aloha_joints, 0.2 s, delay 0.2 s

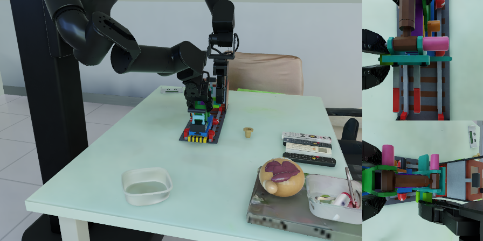R joints -47 -30 77 -92 -23 27 36, 377 84 119, -4 70 -72, 100 6 1, 42. L joints -95 34 -131 -84 -23 -28 -42, 429 195 121, 1 1 -100, -5 100 1, 18. Camera 648 -1114 556, -26 89 -37, 96 28 0
[-1.664, 0.595, -2.294, -1.465, -0.405, -0.493, -0.734, 0.17, -0.818, -0.521, 1.339, -1.608, -0.402, 0.476, 0.622, 0.40]

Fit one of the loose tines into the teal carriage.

[-1.665, 0.600, -2.295, -1.477, -0.408, -0.484, -0.737, 0.32, -0.818, -0.521, 1.339, -1.608, -0.402, 0.476, 0.622, 0.00]
